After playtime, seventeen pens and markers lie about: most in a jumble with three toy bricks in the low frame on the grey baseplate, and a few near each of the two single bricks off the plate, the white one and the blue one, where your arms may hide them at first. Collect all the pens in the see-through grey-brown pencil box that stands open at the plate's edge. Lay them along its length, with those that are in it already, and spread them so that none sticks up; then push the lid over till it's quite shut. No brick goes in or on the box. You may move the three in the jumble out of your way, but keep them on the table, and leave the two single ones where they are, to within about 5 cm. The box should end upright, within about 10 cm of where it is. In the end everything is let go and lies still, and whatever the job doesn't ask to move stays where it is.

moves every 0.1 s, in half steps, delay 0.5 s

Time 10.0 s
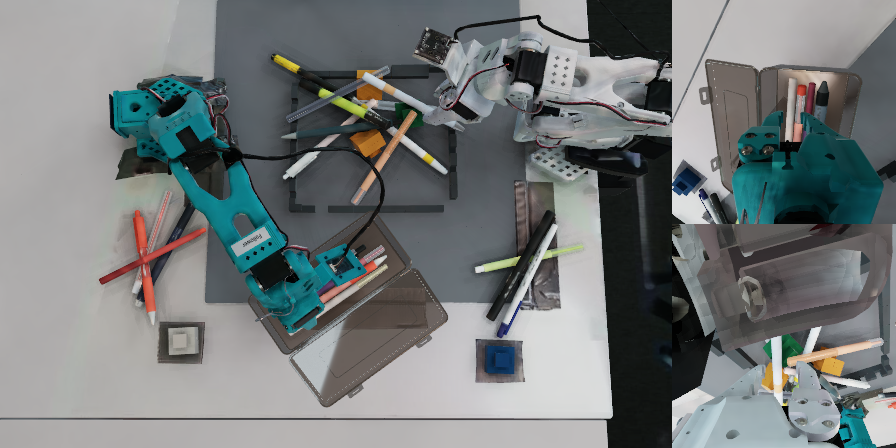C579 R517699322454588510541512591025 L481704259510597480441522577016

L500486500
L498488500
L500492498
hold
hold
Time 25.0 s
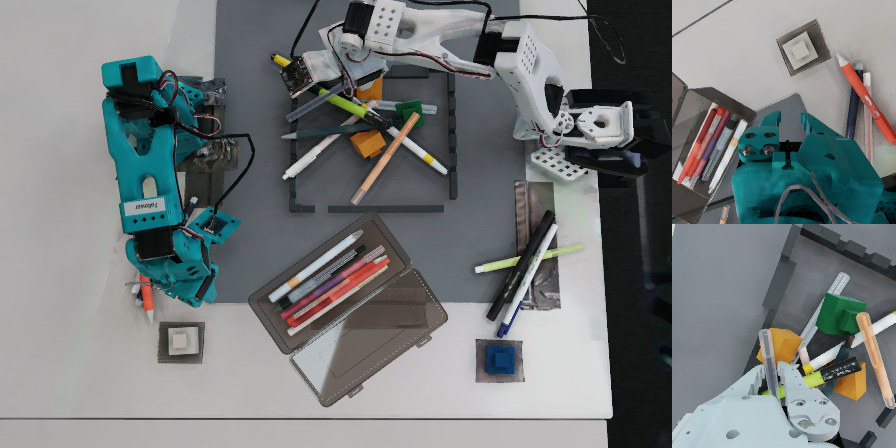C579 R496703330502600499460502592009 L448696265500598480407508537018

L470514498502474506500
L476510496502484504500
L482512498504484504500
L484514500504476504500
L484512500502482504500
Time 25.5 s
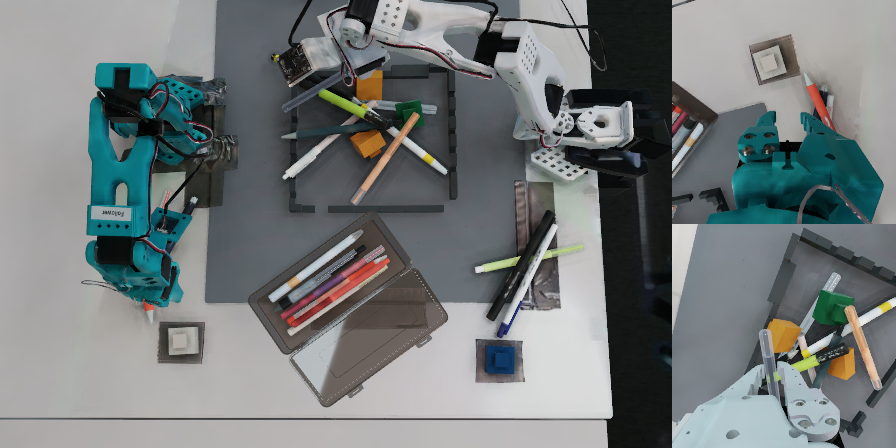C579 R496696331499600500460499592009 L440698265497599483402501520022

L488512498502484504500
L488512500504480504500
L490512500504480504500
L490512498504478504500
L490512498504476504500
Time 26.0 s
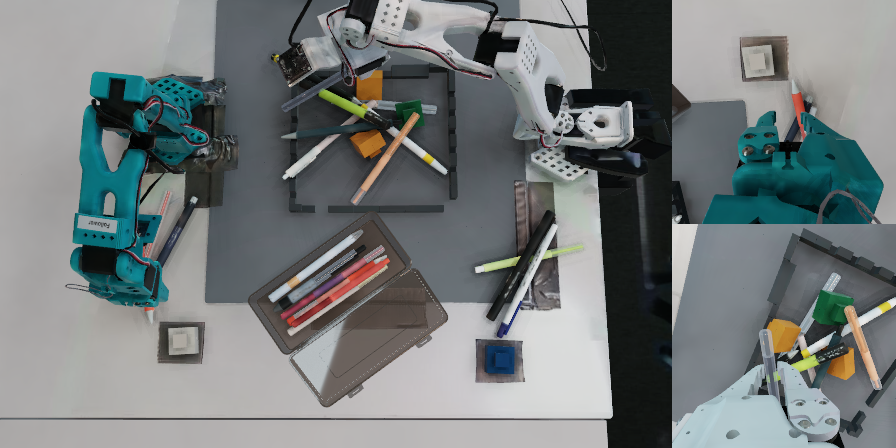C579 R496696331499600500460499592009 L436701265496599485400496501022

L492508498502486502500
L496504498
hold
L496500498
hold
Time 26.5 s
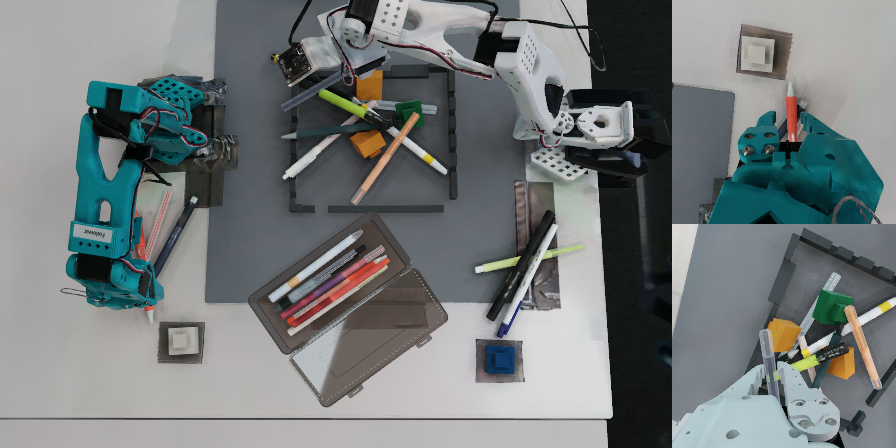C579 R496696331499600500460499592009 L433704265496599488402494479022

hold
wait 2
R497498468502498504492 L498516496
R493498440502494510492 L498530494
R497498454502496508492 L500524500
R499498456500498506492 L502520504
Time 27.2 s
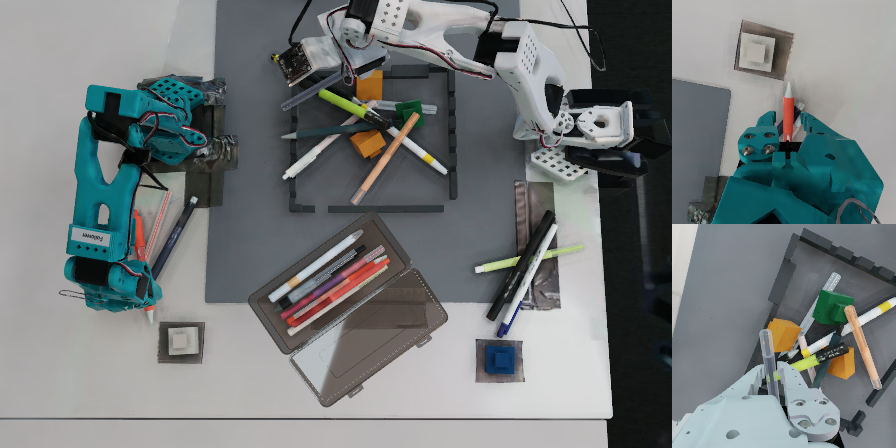C579 R496696331499600500460499592009 L433705265496599488403494478022

R499500438500498506492 L502522504
R499500432498494506492 L502524506
R499500434498494506492 L502514506506500500477
R499500430498496506492 L502506508504500500477
R499500432496496506492 L502502504502500500488
R499502432496494506492 L502502504502500500490
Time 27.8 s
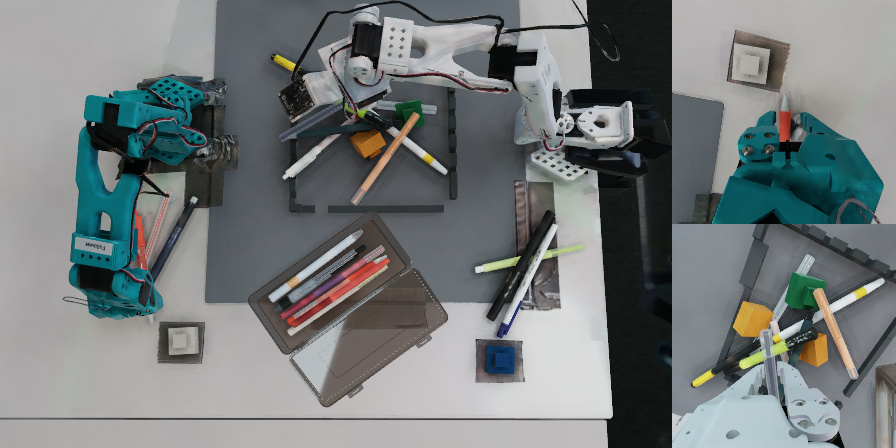C579 R495696319495600500457498590009 L432709262496599485403492478022

R497504430496494506492 L502502504502500500490
R497502430496494506492 L502502504502500500490
R499506432494496506492 L500492504
R497506428492496508492 L502480504
R497506430492496506492 L502476502
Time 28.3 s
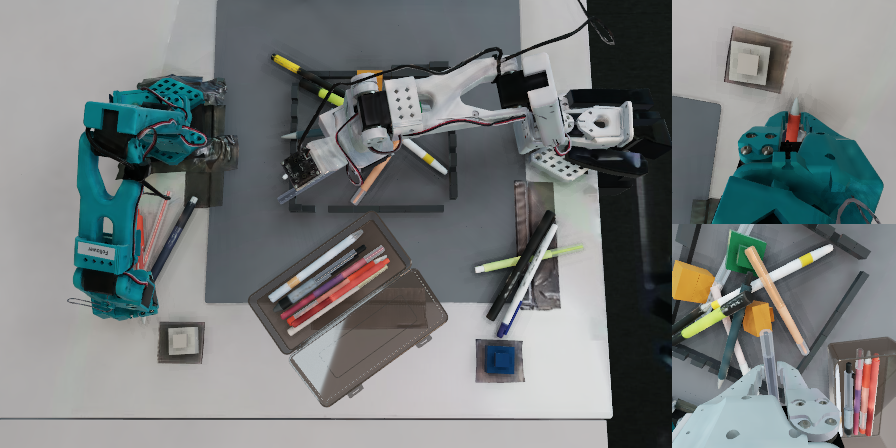C579 R495695300489599497453498588009 L432711262496599486403493478011

R499522438494496504492 L500464496
R501540442494496504492 L498452494
R501540452494496502492 L498458494
R504544478500498496492 L498476494
R504552496504502492492 L500490494
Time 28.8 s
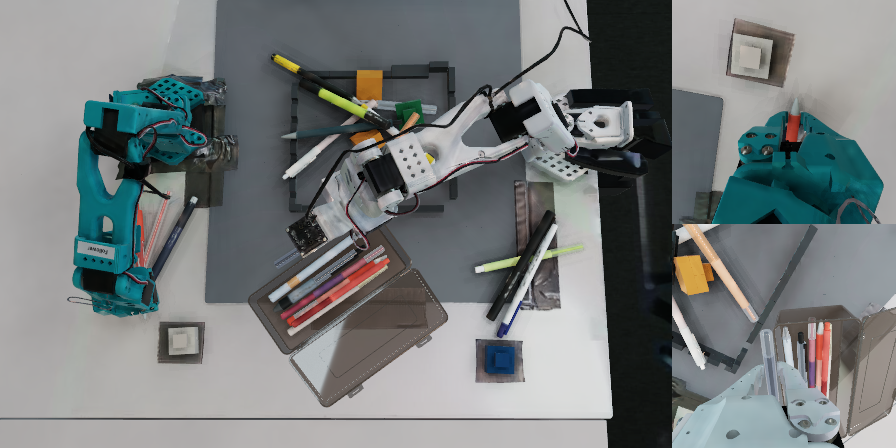C579 R494695283483598491449499586009 L433710264496599490403494478011

R504536502504502492492 L498492494
R504516500502502496514 L498492496
R502506500500502498506 L500494498
R500504500 L498494498
R502504498 L500496498
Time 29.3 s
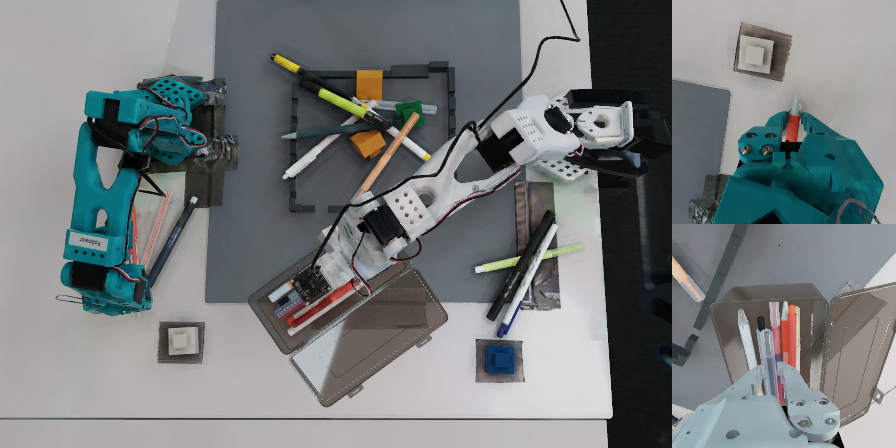C579 R494704272481597486445501584009 L433704264496599490403494478011

R502506500
hold
hold
hold
hold
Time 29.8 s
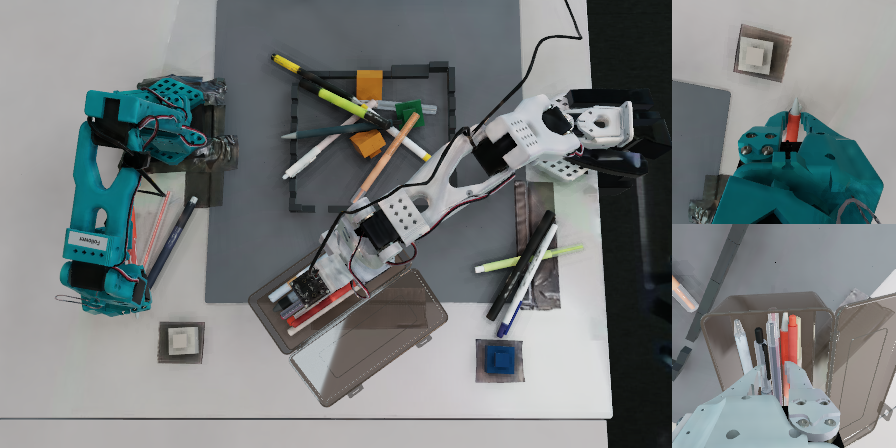C579 R494707273484598488445501584015 L433703264496599489403494478011

R500484498496500504500
R498470498494500508500
R498474498496500506500
R498476498496500506500
R500478500
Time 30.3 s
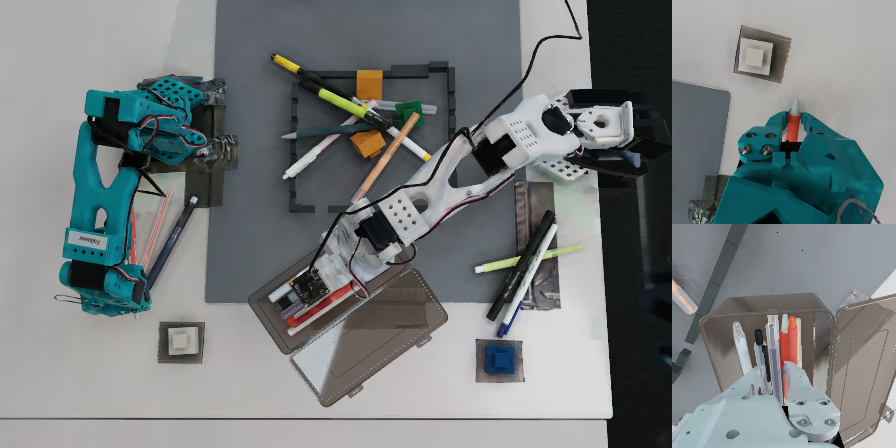C579 R494708273484598488446501584014 L433703263496599489403494478011

R500476500
R502480500
R498478498498500504500
R498478498496500506500
R498478498496500506500
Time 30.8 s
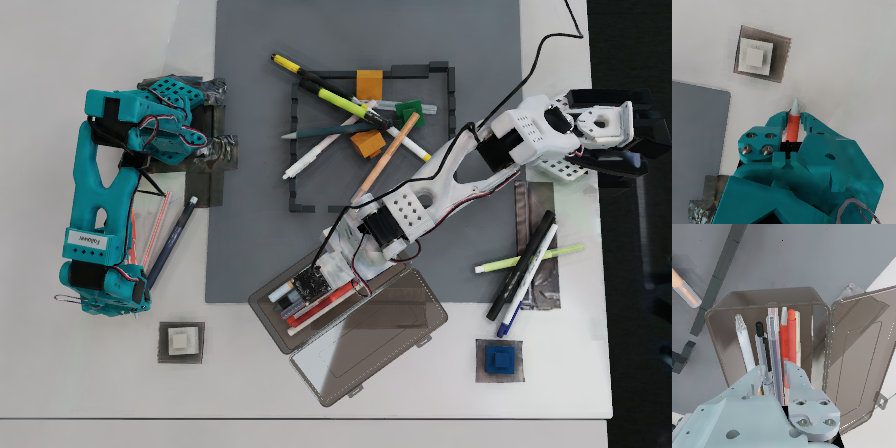C579 R494704272481597486446502584014 L433703263496599489403494478011

R500484498
R502492500
R500494500
R500494500
R502496500
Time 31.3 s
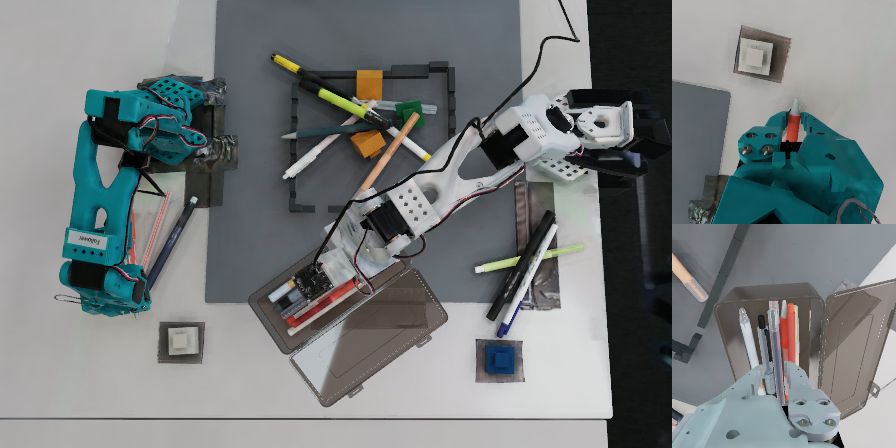C579 R494700273479597485446502584014 L433703263496599489403494478011

R500496500
R500496500
hold
hold
hold
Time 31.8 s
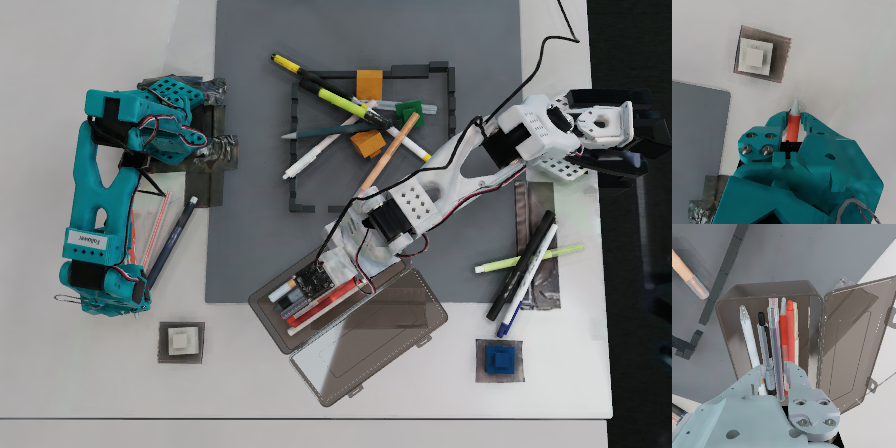C579 R494699273479596485446502584014 L433703263496599489403494478011

hold
R506494528504496500500 L512480498496512498490
R509488554508492500500 L528462494490524496490
R511490566508488502500 L538462493488526494490
R515496570508488502500 L542470495490524494490
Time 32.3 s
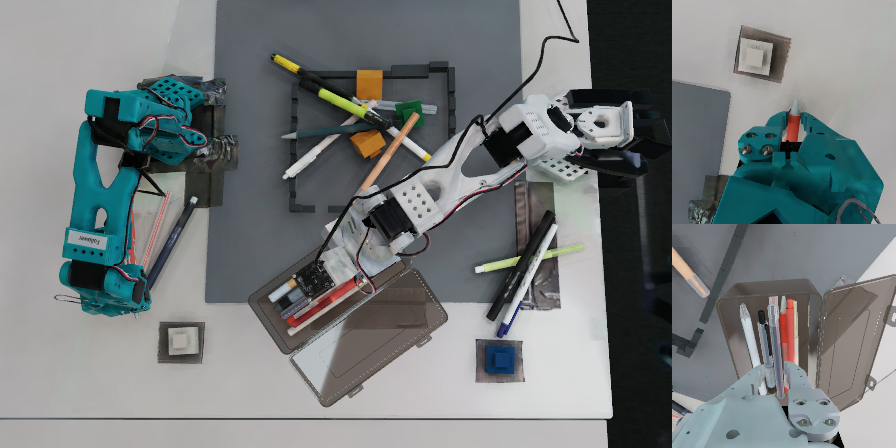C579 R494698272478596484446502584014 L433703263496599489403494478011

R513498554506492500500 L534480495492518494490
R511498552508490500500 L540486495492522492490
R513498556510484498500 L552488493492530488490
R513500554510486496504 L558492491490530486490
R513504546508486494500 L556496491490530486490
R511504538508484494500 L554498493492530484490
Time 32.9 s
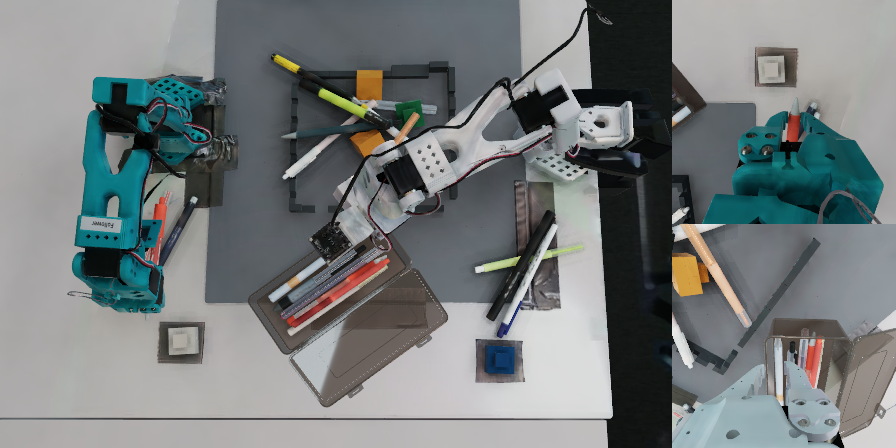C579 R499697287481598490440496580014 L440695262497598481400497501011

R509504532508484492500 L554502495494530484490
R508506526506484492500 L556504495496528482490
R508508524504484492500 L556508495496528482490
R506512520504486492500 L556506493496528480490
R506514514504488492500 L556506495500528480490
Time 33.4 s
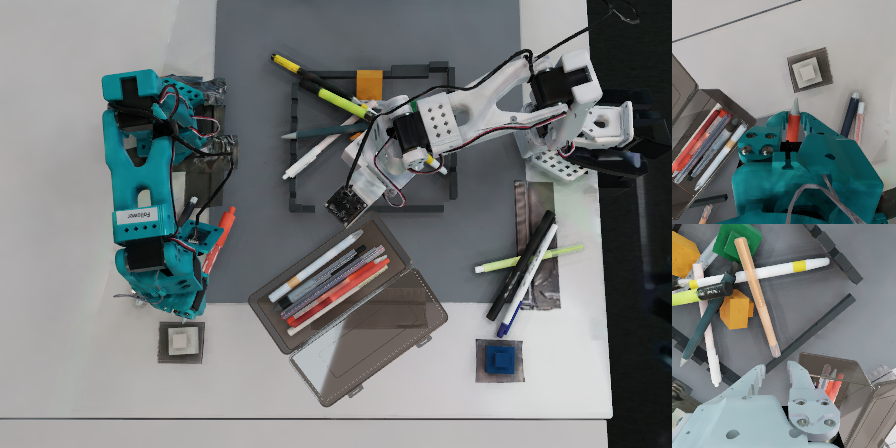C579 R502697299484599495429492570018 L454693260503596474406511532011

R504510508502492494500 L558510495500528480490
R502506504 L560516493500528478490
R500504504 L552536497504528480490
R500504504 L546552499504526482490
R500504504 L524564502504514490490
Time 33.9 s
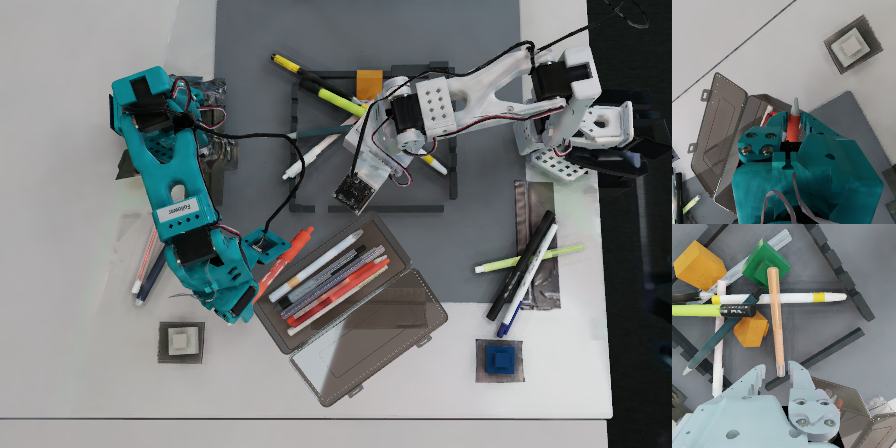C579 R503698304489599498420493559018 L468692259511594467423529556011

R500504502 L504568508506502500490
L496550508508502504490
L498528508506502502514
L500514504504500502507
L498512506504500502505
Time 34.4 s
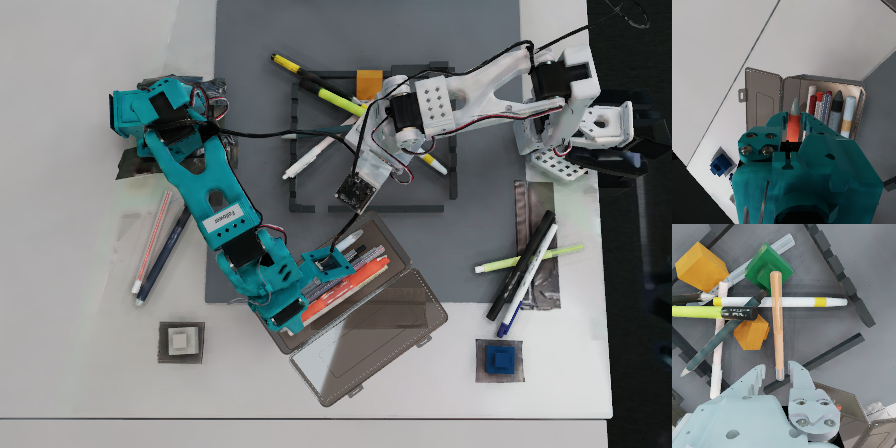C579 R503699304490600498419493559018 L481699256521589460444544570011

L500510506
L500508506
L500508506
L500508504
L498506502
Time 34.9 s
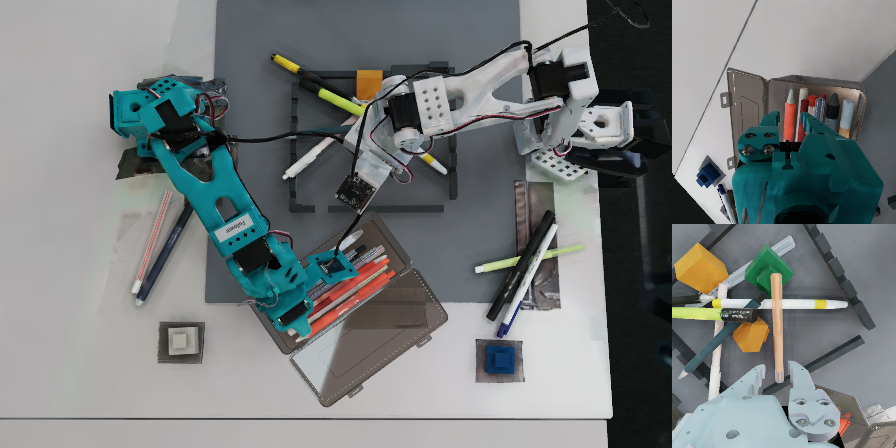C579 R503699304491600498419494558018 L480705256520590462445543571018

L498490502
L500476502
L502474498
L504470494
L504472496
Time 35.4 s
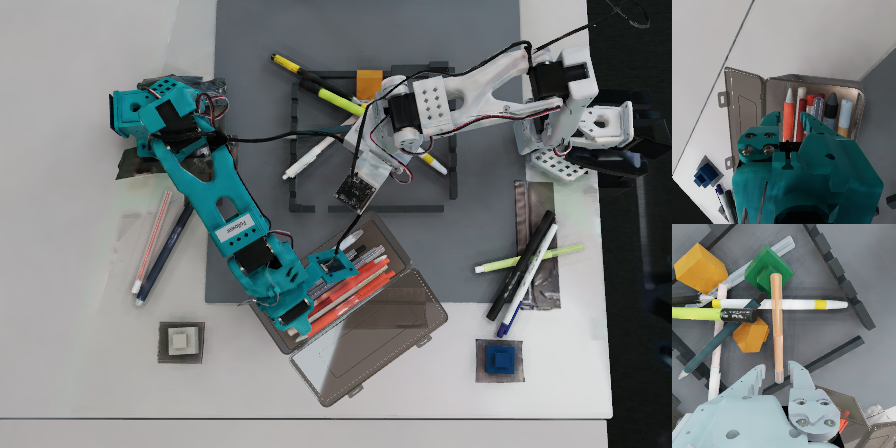C579 R503699304491600498419494558018 L480705257520590462444542572018

L502472494
L502474496
L502474496
L502474494
L502478494
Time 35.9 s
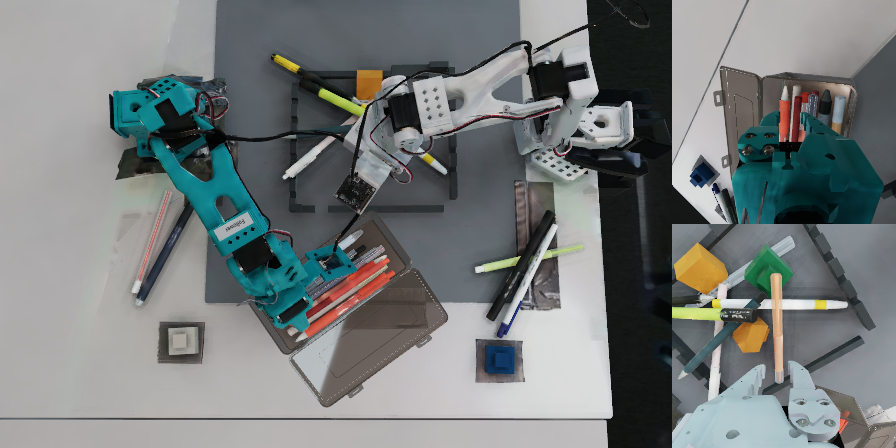C579 R503699304491600498419494558018 L480703258518592466444538573018

L502482496
L502488496
L502490496
L502490496
L500490498
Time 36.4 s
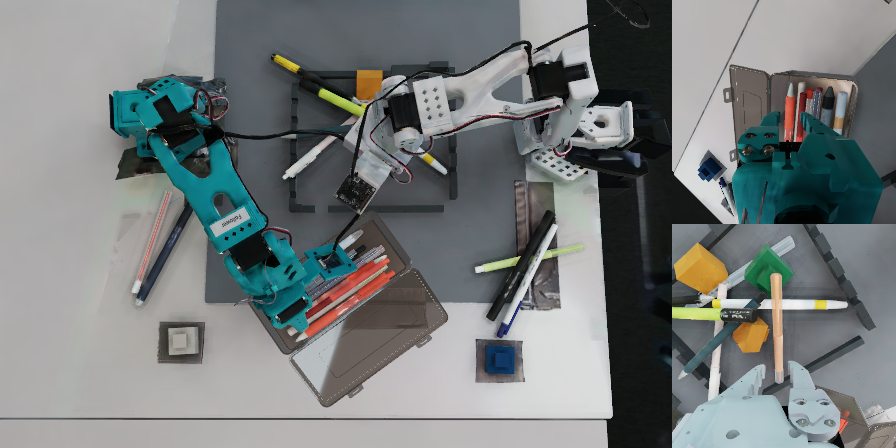C579 R503699304491600498419494558018 L480699258518592465444539573018

L500490498
L500494498
hold
L502496498
hold
hold
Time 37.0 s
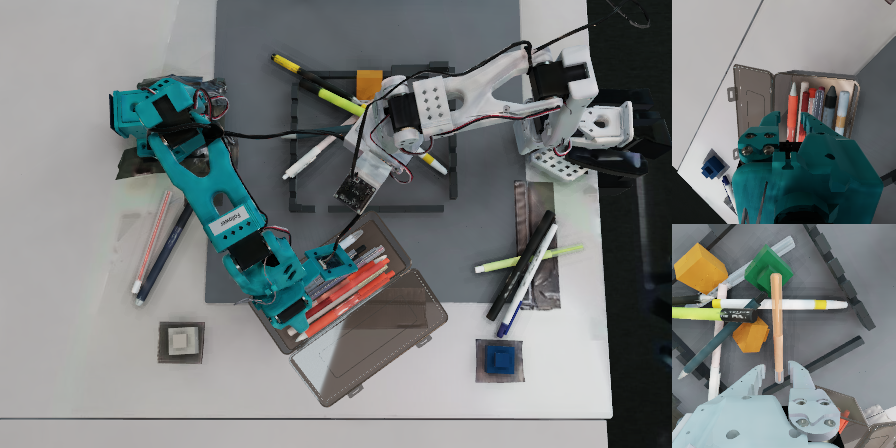C579 R503699304491600498419494558018 L480698257519592464444540573018

hold
hold
R494514500500500502506 L474496516504508502500
R488528498500500502506 L447492531508516502500
R494524498 L460494525506512502500
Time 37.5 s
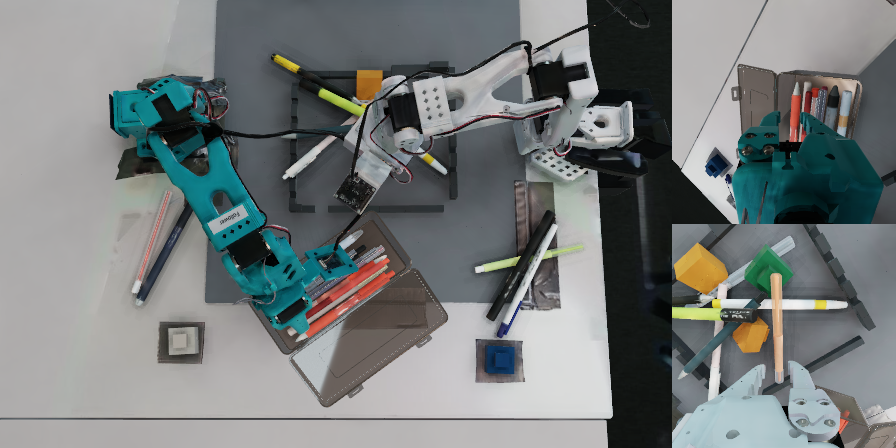C579 R503699304491600498419494558018 L480697257519591464444541572018

R500522498 L460494525506512502500
R498526500 L447492537508514504500
R500530500 L443488537506514502500
R500528500 L443488539508518502500
R500528500 L441488541510522502500
R500516500500500500477 L447490535510524502500
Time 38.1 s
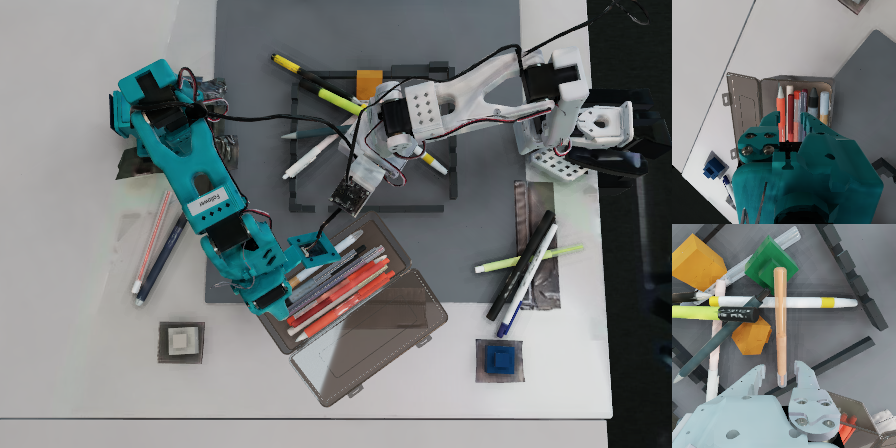C579 R501703304490599498419493558023 L473695262516592465449538577018

R502506500500500500477 L456492529512524502500
R502502500500500500488 L464494523512524502500
R500500500500500500490 L470494519512524500500
R500486500500500500490 L476496518512524500500
R502474500500500500490 L482496512508520500500
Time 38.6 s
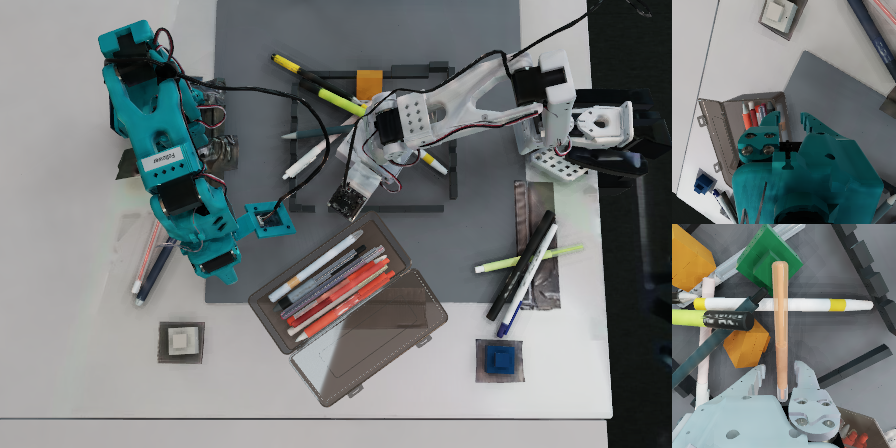C579 R501710304491600498419494558012 L458691272508595470462530587018

R500478500 L488496506504512500500
R494476498 L492496502500508500500
R496476498 L494496500502508500500
R494476498 L494498502502508500500
R496480500 L496500502502508500500
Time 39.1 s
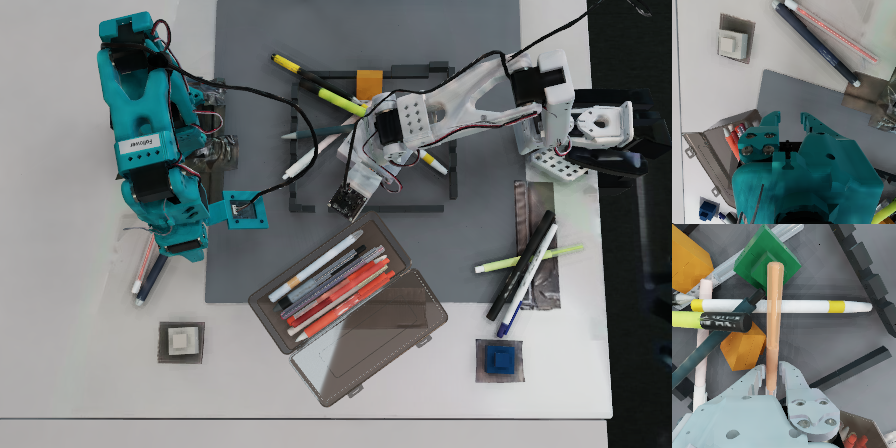C579 R502709304494600499419496558010 L451691278502598482479518596018

R496480500 L496502502504506500500
R496478498 L494500502504506500500
R496480498 L494500502502508500500
R496486498
R496492498
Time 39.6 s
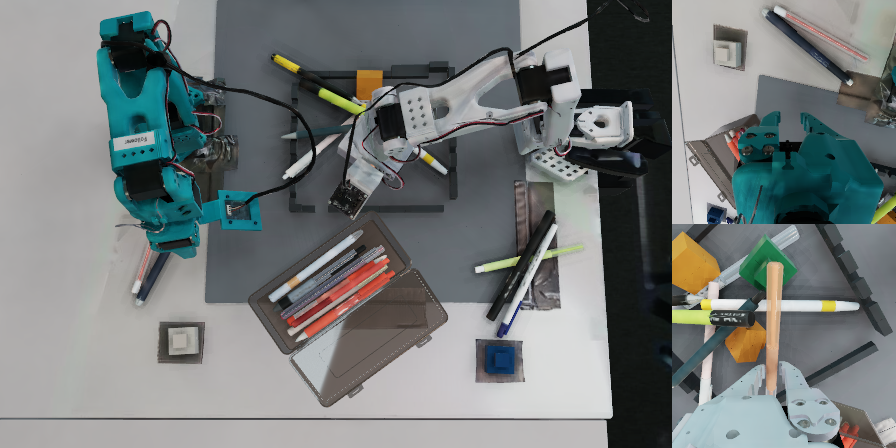C579 R502705304494600499419495558010 L450690278501599483485517597018

R496492498
R496492498
R496494498
R496494500
R498496500
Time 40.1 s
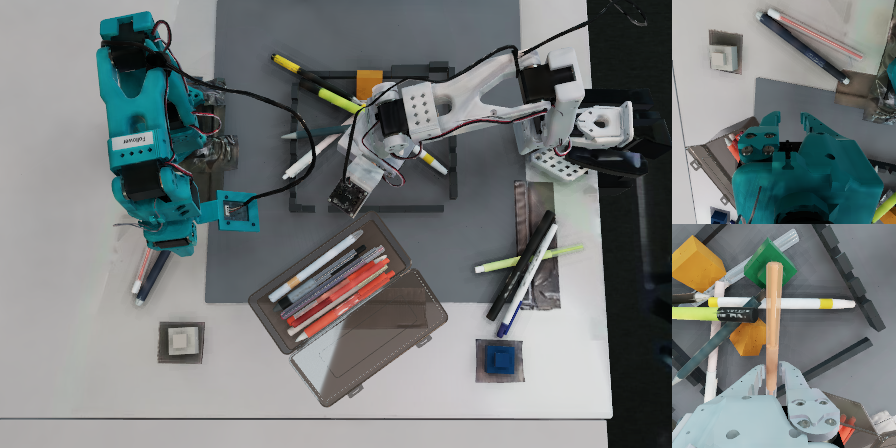C579 R502702304493600499419495558010 L450690279501599484487516598018

hold
hold
hold
R494474484498502502490 L484508504500486504500
R487450468498504504490 L468516507502474508500
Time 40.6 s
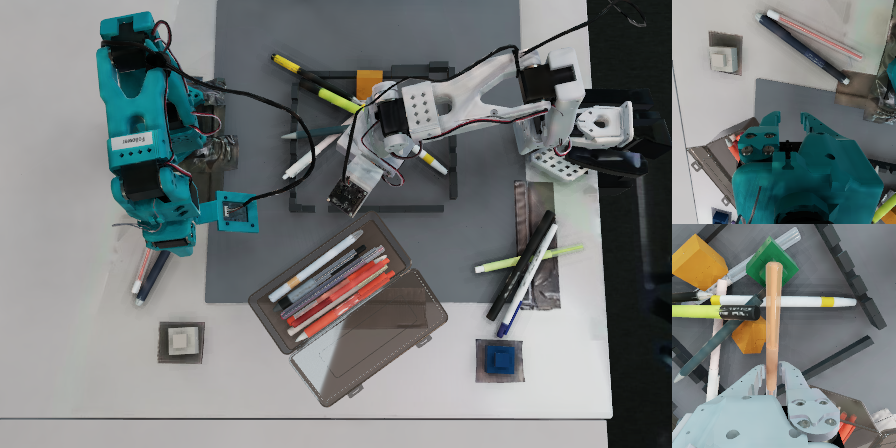C579 R501702304492600499419494558010 L449690279501599484488516598018

R486462472498504504490 L474514510502480506500
R487470468496506508490 L482514506500484504500
R481462460494510510490 L484522506502478504500
R479456456492508514490 L484526506504478504500
R473474448486510520490 L486528506506474504500
R467486437480510528490 L488532508508468504500
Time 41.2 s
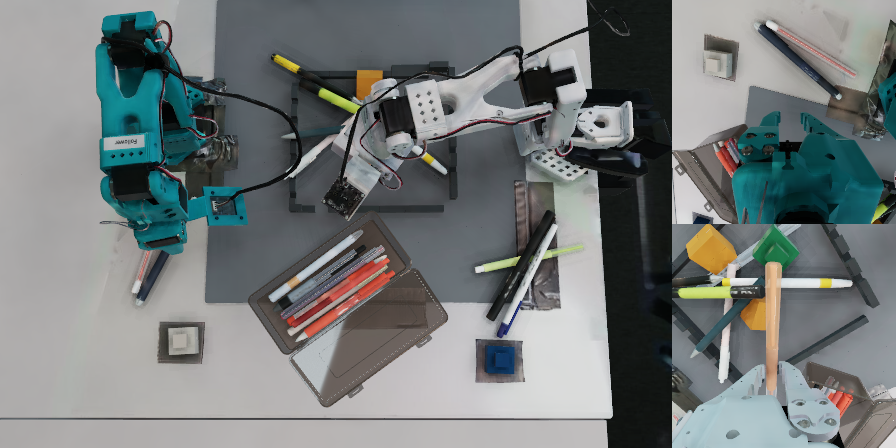C579 R499694301487599497420491559010 L445692280499599486478513597018

R481496462488504516490 L494520506506480502500
R483502462488504512490 L496516504506482502500
R471504444480508520490 L494522504508472502500
R481506454484504514490 L496518506508480502500
R483516458486506508490 L498516506506482502500
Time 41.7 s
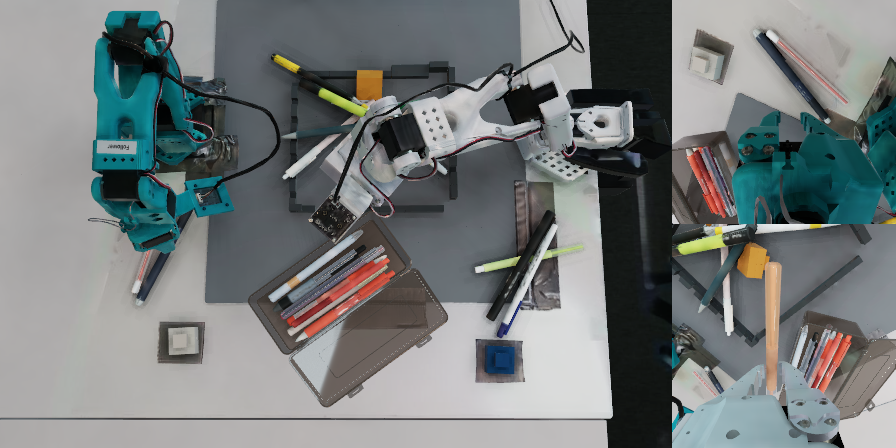C579 R494684290472595489427487567010 L441697281498599487458511590018

R473526446480508508490 L498518504506474502500
R479530448484506506490 L496516504508478500500
R489546466490506498490 L498514504508480500500
R494566480496506492491 L498512504506478500500
R498580486500508486490 L498512504504478500500
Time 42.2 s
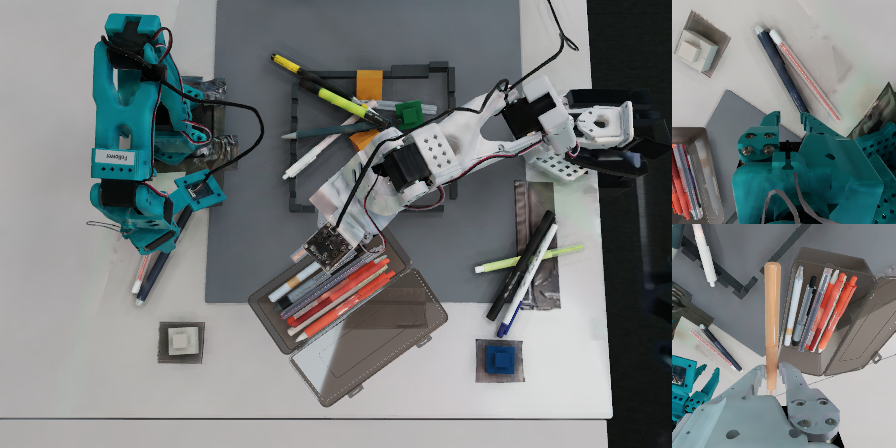C579 R488682278456587476432485572010 L440701281498600490442506581018

R500554490500506488490 L498510502504486500500
R504550496506502488490 L500512504506480500500
R504556500508500484491 L500514504504472500500
R504546500506502488490 L498512502502480500500
R502520498502502494514 L498512506506476500500
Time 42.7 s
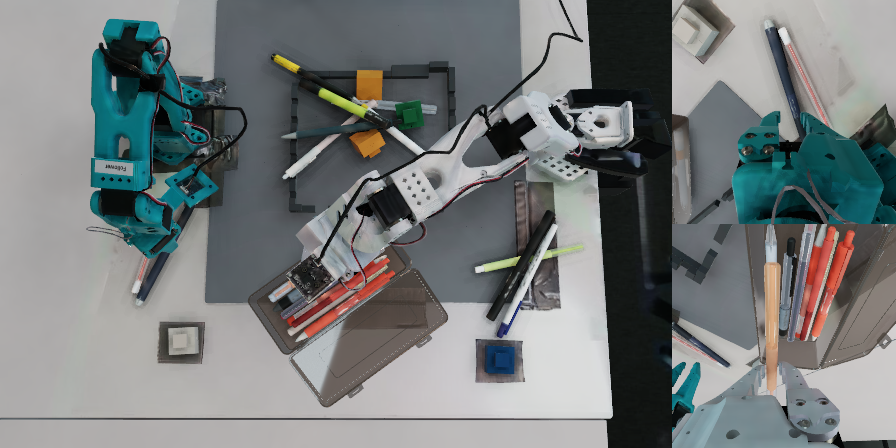C579 R483695269454583470437493578010 L439704282498600494426503567018

R502508498500500498506 L500514504508468500500
R502506498 L500510504506480500500
R504506498 L500504502502494500500
R502494500500502500500
R502484498498502502500
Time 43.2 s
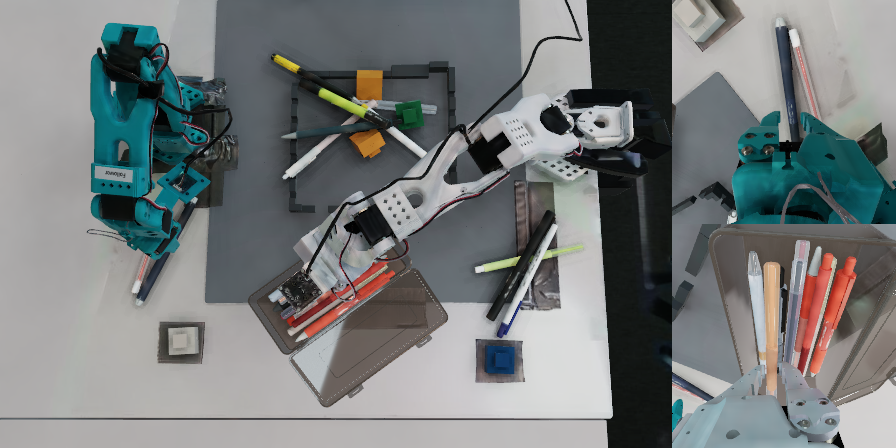C579 R483704269461588474437495578011 L438706282498600495416501554018

R502486498
R502484498498500502500
R502486498
R502484498498500502500
R500484498
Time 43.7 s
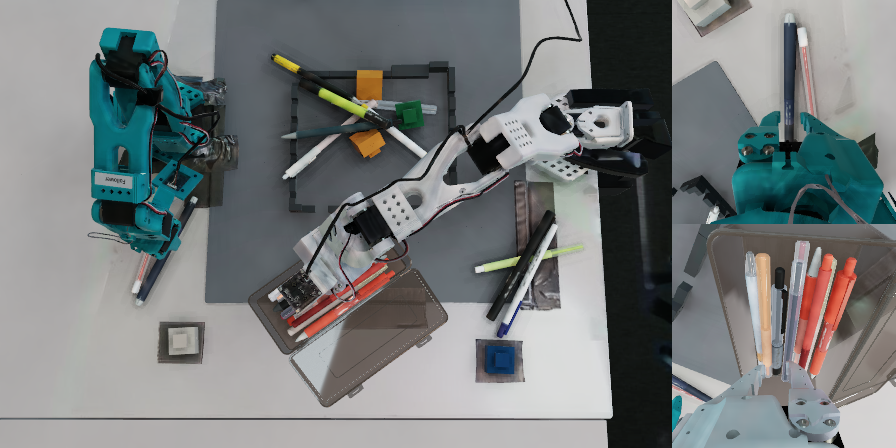C579 R483703268460588474437495578016 L438708282498600498411499545018

R500484498498500504500
R500484498
R500488498
hold
hold
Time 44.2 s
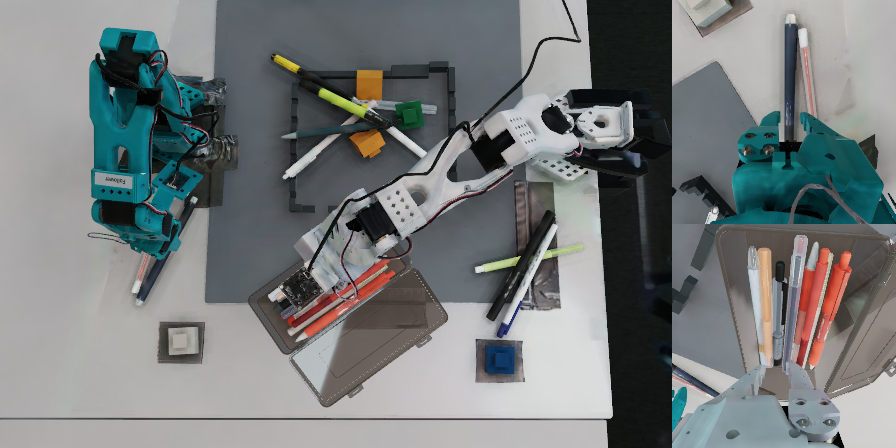C579 R484701269460588474437495578016 L438708282498600497411499545018

hold
hold
R504494528500512496500 L500514500
R507490558502524490500 L500530500
R503490548502518492500 L500524502
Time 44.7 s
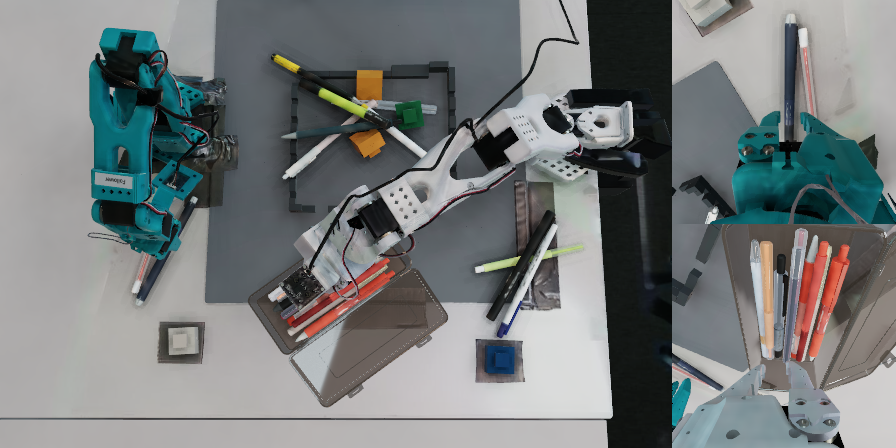C579 R484698269459587473437495578016 L438708282498600498410499545018

R503498550502518492500 L500516502
R509502566502524490500 L500518500
R509500570502526492500 L500518502
R509498570502526492500 L500508502500500500482
R511502572502528490500 L500504502500500500482
R511504564502526490500 L500504504504500500489
R511502562502528488500 L500502504502500500489
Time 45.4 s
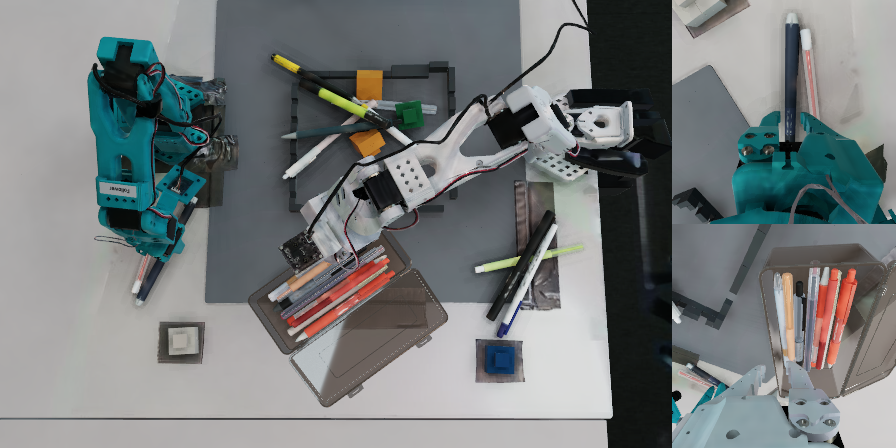C579 R486696281462591481450497587016 L438714282498600497410499545018

R513502570502532486500 L500502504502500500489
R509502552500524490500 L500502502
R507502546500524490500 L500488502
R509502554498532486500 L500472502
R507504554498538484504 L500454496
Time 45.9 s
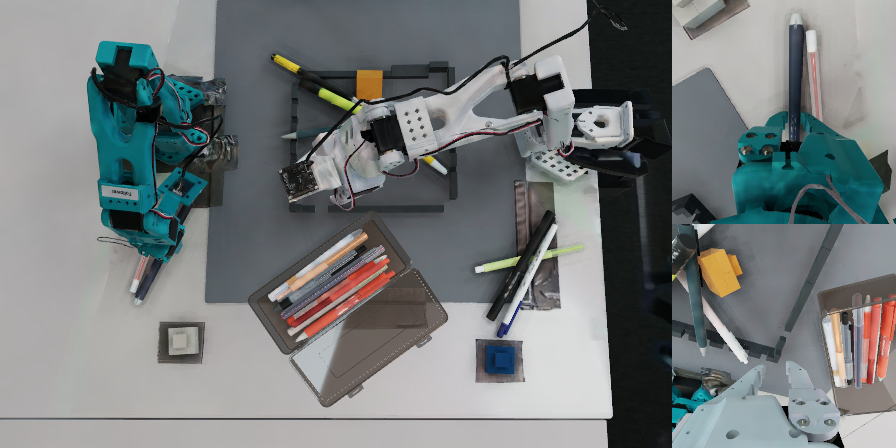C579 R488696296465593490468498595016 L438714281498600496410500544011

R505506544496534486500 L500446492494500500490
R506506528498522490500 L498458486488500502490
R506506526498524488500 L498480486490500502490
R506508530496532486500 L500490490492500500490
R504508522498522490500 L500490492494500500490
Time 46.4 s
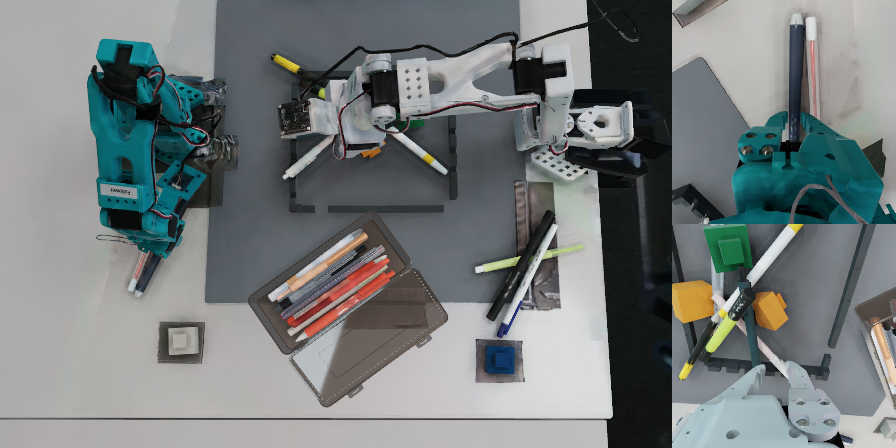C579 R490695312474597498496501600017 L438711285499600504410497544011

R504506518498520490500 L498492492494500500490
R506508520496528488500 L500492492494500500490
R504508518498522490500 L500492492
R502508514498520490500 L500496496
R504510516496526488500
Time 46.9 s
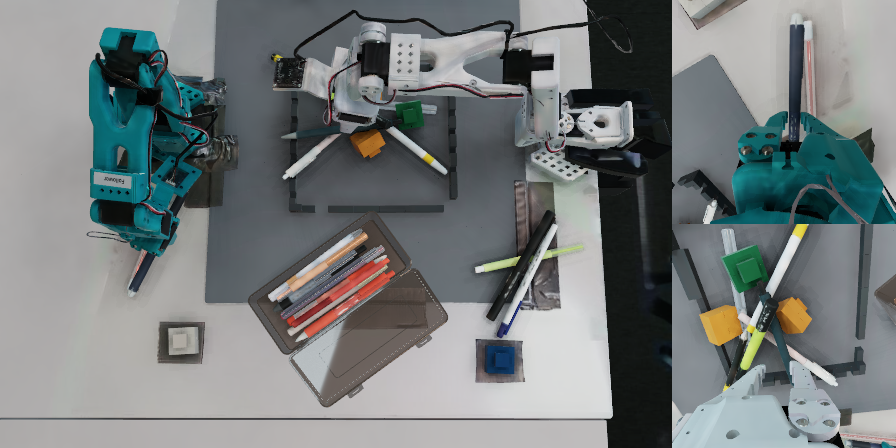C579 R491696318483599500517503599019 L438707284498600502410498544011

R504510516498524488500
R504512512498528488500
R504514512498534486500
R504512510498520490500
R500506506500506496500
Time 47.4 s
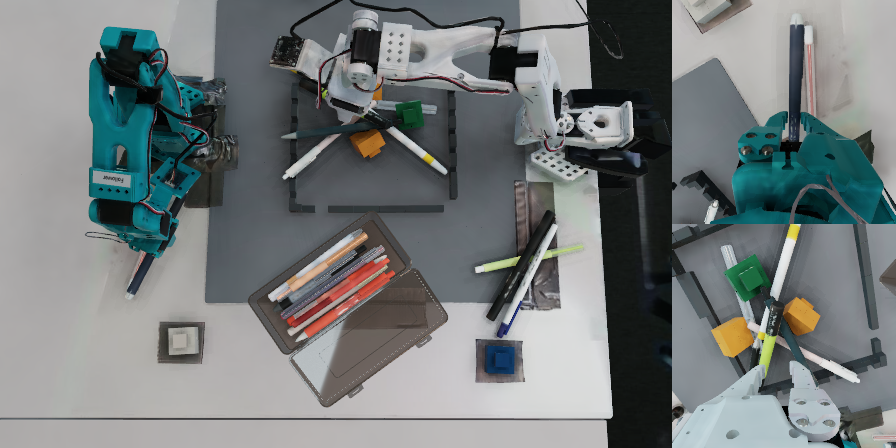C579 R492697321491600500535503594019 L438706283498600499410499544011

R500504502
R502506502
R502504504
R502504504
R502504502
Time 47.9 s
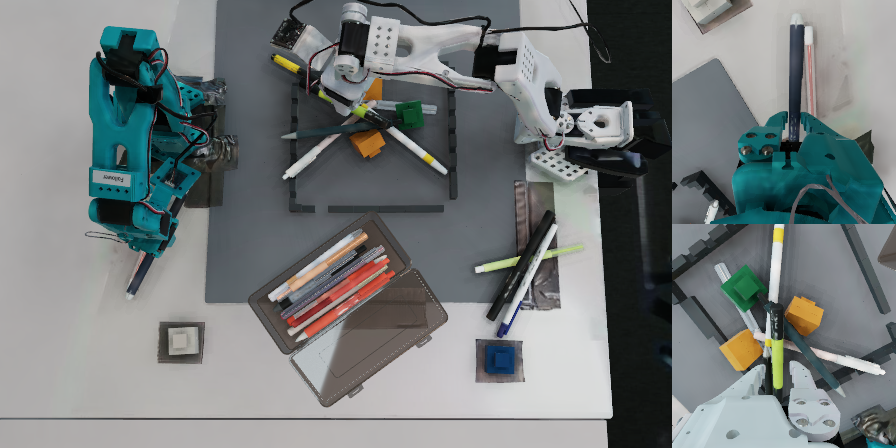C579 R493699323499600499552501585019 L438706283498600499410499544011

hold
hold
hold
hold
R500518502 L516474496498504500490
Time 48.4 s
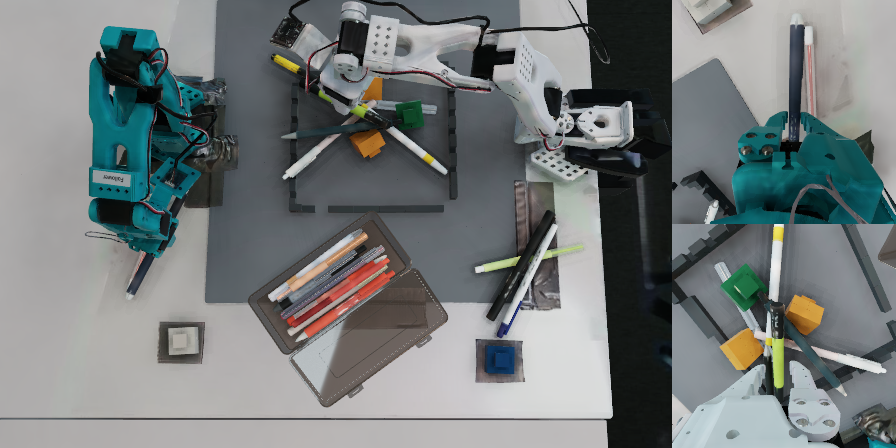C579 R493699324500600499553501585019 L438706283498600499410499544011

R500534502500500502500 L532450493496510500490
R500522500 L522462488494504500490
R500512500 L528468490496506500490
R500518502 L542456491496514500490
R502518502 L540458489496508500490
R500506500500500500481 L548474487496510498490
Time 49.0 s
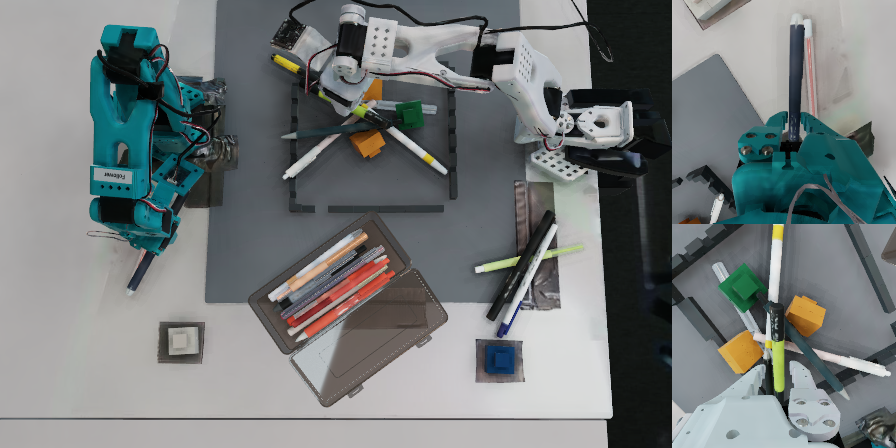C579 R493703324501600499554501584019 L441701283498600499413499549011

R500500500500500500481 L562484485498514498490
R500500500500498500489 L546492491500506498490
R500500500500498500489 L548498489500508498490
R500500500500500500489 L562502487500516498490
L560502489500510498490
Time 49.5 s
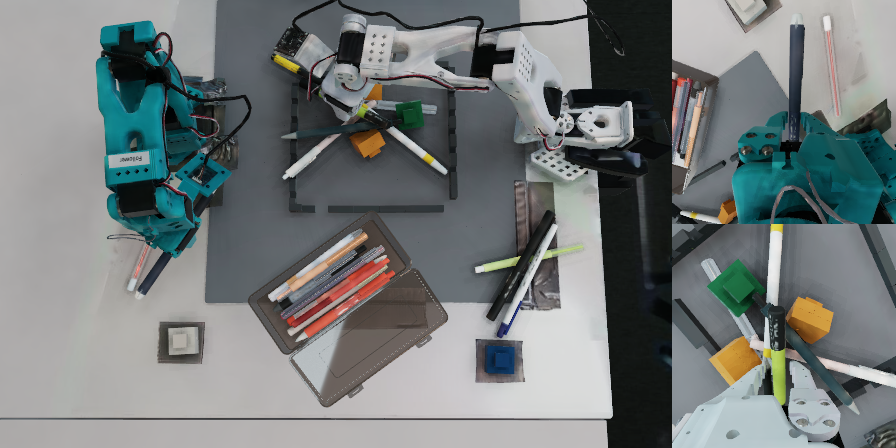C579 R493707324500600499554501584015 L449692280499600495417502556011

R500490500 L558502487500512498490
R500480500 L566504485500516498490
R500476500 L568506487500512498490
R498470500 L566512487496512494490
R498462500 L568516485492514490490
